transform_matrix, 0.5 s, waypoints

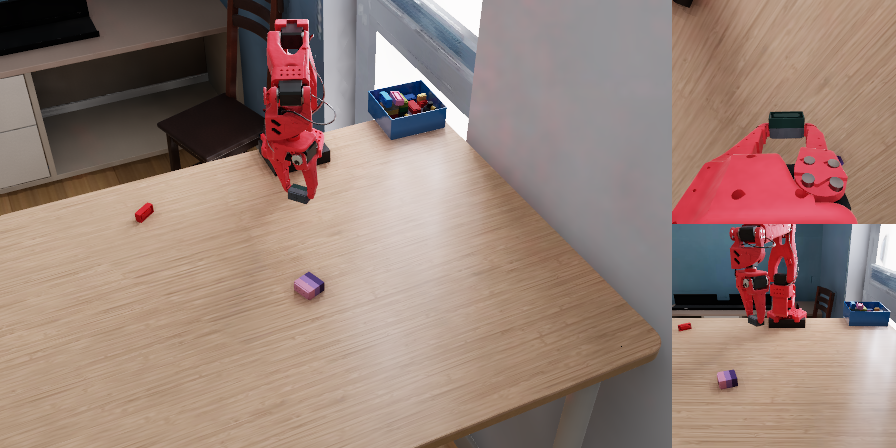R -66 -167 84, 0 -1 -100, 63 -77 1, 31. Camera -429 -1102 857, 32 70 -64, 91 -41 0
matrix: 0.775 0.632 0.000 -0.066 0.632 -0.775 -0.014 -0.167 -0.009 0.011 -1.000 0.084; gripper: 0.031

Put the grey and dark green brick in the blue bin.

matrix: 0.112 0.994 0.005 0.065 0.994 -0.112 -0.004 -0.162 -0.003 0.005 -1.000 0.085; gripper: 0.000
